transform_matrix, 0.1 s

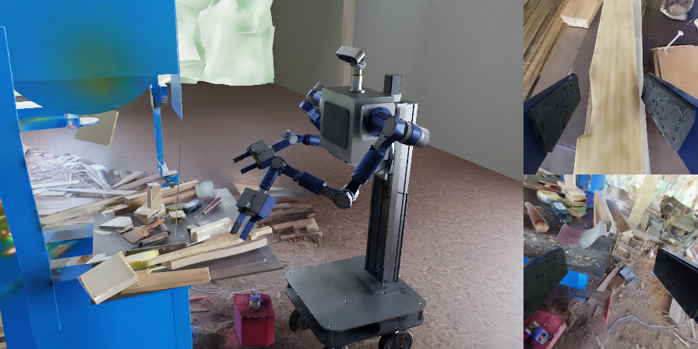R 388 -405 115, 93 -1 -36, 10 -95 31, 86. L 588 218 73, 61 27 -75, 26 -96 -13, 57. Camera 1030 1677 860, -32 -88 -34, -94 34 0
right matrix: 0.343 0.104 0.934 0.388 0.324 -0.946 -0.014 -0.405 0.882 0.307 -0.358 0.115; gripper: 0.086
left matrix: 0.750 0.264 0.606 0.588 0.120 -0.956 0.268 0.218 0.650 -0.128 -0.749 0.073; gripper: 0.057

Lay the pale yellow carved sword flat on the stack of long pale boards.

right matrix: 0.344 0.103 0.933 0.388 0.323 -0.946 -0.015 -0.405 0.882 0.307 -0.359 0.115
left matrix: 0.750 0.263 0.607 0.588 0.119 -0.956 0.268 0.218 0.651 -0.129 -0.749 0.072; gripper: 0.068
